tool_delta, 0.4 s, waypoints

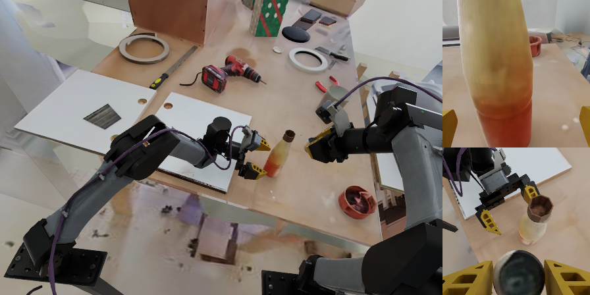R 296 454 392, -49 74 47, 70 1 71, 36. L 224 629 457, 97 5 -24, -24 1 -97, 92. Camera 706, 10 78 62, 99 -13 0

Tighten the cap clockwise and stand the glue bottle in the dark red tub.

R506521518500501500485 L494490526506499498501
